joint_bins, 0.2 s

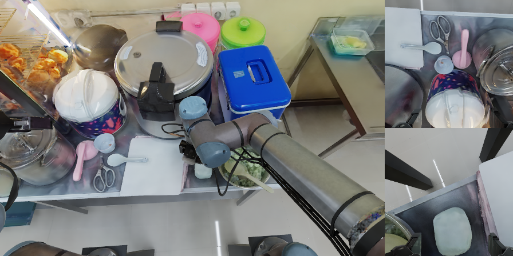R joints 108 -89 118 -110 -92 43, 348 -66 125, -14 -9 -99, 39 91 -14, 88. L joints 73 -127 113 -101 -81 -15, 363 382 420, 47 2 -88, -2 100 1, 88. Camera 76 -23 874, 49 -2 -87, -6 -100 -1

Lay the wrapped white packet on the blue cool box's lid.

128 136 138 109 127 117 255 128 128 128 128 128 128 255
